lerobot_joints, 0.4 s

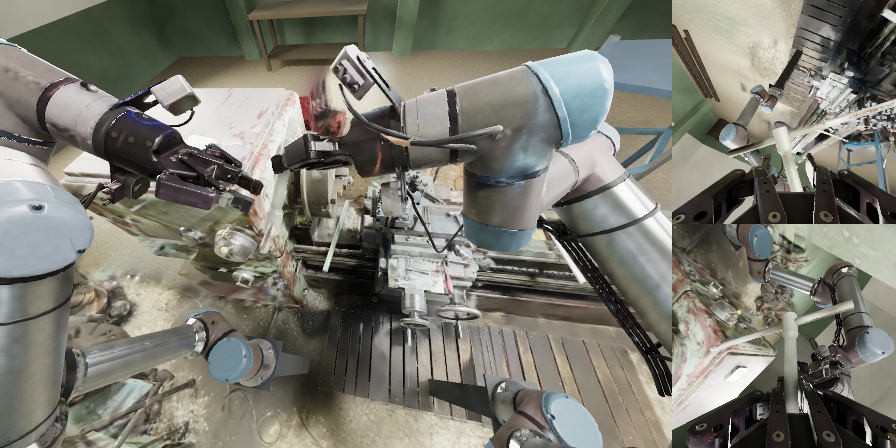R joints 131 -83 61 -132 -46 28, 267 204 951, 5 95 -31, -69 26 68, 19. L joints 63 -114 73 -79 -139 28, 227 253 922, -5 -83 -55, 92 17 -34, 48. Camera 31 77 1162, 54 14 -83, 14 -99 -7
{"right_j1.pos": 131.2, "right_j2.pos": -83.1, "right_j3.pos": 60.6, "right_j4.pos": -131.7, "right_j5.pos": -46.3, "right_j6.pos": 28.1, "right_grip.pos": 21, "left_j1.pos": 62.6, "left_j2.pos": -114.4, "left_j3.pos": 72.9, "left_j4.pos": -79.5, "left_j5.pos": -139.4, "left_j6.pos": 27.8, "left_grip.pos": 54}

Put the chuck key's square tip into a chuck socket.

{"right_j1.pos": 131.2, "right_j2.pos": -83.1, "right_j3.pos": 60.6, "right_j4.pos": -131.7, "right_j5.pos": -46.3, "right_j6.pos": 28.1, "right_grip.pos": 1, "left_j1.pos": 63.6, "left_j2.pos": -126.6, "left_j3.pos": 95.5, "left_j4.pos": -116.4, "left_j5.pos": -138.7, "left_j6.pos": 25.2, "left_grip.pos": 55}
